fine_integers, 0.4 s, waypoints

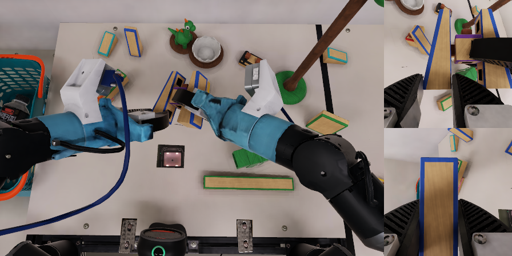R 293 -10 246, 51 70 -50, -7 -55 -83, 31. L 271 49 230, 40 -61 -68, -30 -79 54, 31. Camera 117 -22 690, 28 1 -96, 1 -100 0
29314,-990,24567,-21071,3874,-5331,3074,27142,4906,22964,24068,-2089,6484,3135

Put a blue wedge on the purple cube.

29313,-894,23745,-21219,3962,-5168,0,26615,3617,24075,23693,-2106,6201,0
